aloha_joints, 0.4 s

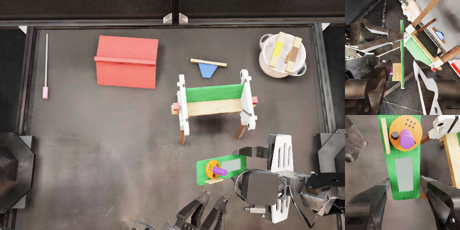R joints 12 -21 46 -35 35 33, 6 -126 167, 20 60 -77, 97 -4 22, 46. L joints -30 42 -13 -96 -88 11, -57 -74 178, 89 -44 -11, 20 60 -77, 33. Camera 4 -1 705, 20 1 -98, -1 -100 -1
[-0.527, 0.730, -0.232, -1.683, -1.543, 0.195, 0.56, 0.204, -0.368, 0.796, -0.612, 0.609, 0.568, 0.77]

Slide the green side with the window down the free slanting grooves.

[-0.480, 0.772, -0.273, -1.647, -1.543, 0.182, 0.58, 0.204, -0.368, 0.796, -0.612, 0.609, 0.568, 0.00]
